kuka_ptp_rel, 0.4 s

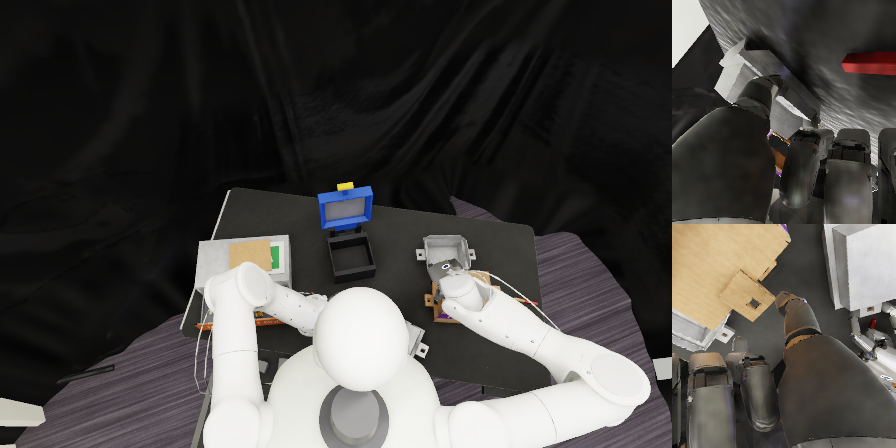R joints 90 -75 -14 124 -93 29 -37, 393 -270 171, -1 -18 -98, -100 4 0, 55, tips -47 -66 205, -45 -133 203, -23 -72 106, -6 -78 95, 15 -80 89. L joints 95 -11 -62 95 -48 -44 9, 314 -69 29, -30 -57 -76, 89 -46 0, 37, tips -46 76 199, -46 127 201, -18 76 104, 0 81 93, 21 83 87. Camera 10 32 1243, 48 1 -88, 2 -100 0

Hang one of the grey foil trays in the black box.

R: GRIP(57.5)
L: PTP_REL {A1 7.23, A2 -4.66, A3 3.30, A4 7.11, A5 2.35, A6 6.85, A7 -0.18}
L: GRIP(0.0)
